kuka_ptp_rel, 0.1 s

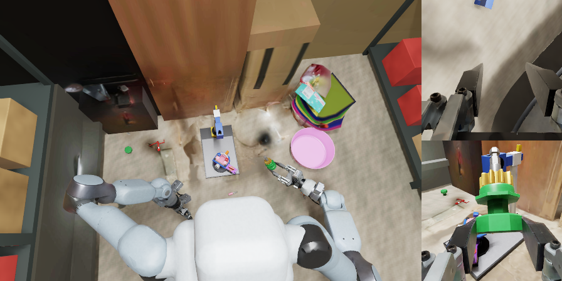R joints -101 52 42 90 35 26 -55, 317 -272 287, 66 73 -18, 74 -67 0, 42. L joints -2 -40 101 -97 -94 36 7, 129 165 100, -44 -32 -84, -51 -68 53, 43. Camera 51 38 1493, 34 -2 -94, -11 -99 -1

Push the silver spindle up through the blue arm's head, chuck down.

R: GRIP(27.8)
L: PTP_REL {A1 -1.46, A2 -0.77, A3 4.30, A4 1.27, A5 -1.50, A6 -0.61, A7 -0.24}
L: GRIP(42.7)
